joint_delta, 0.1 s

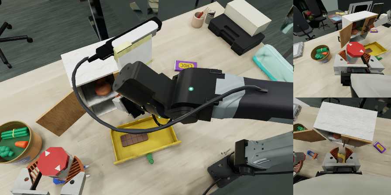R joints 47 82 69 -39 21 28, 314 -11 196, 65 19 -73, 22 -97 -5, 31. L joints 39 31 23 -39 60 47, 225 224 169, 81 -45 -37, -51 -86 -7, 63. Camera 66 58 659, 41 -21 -89, -46 -89 0

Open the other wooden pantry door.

R497512490503511494499 L500510481492554514485
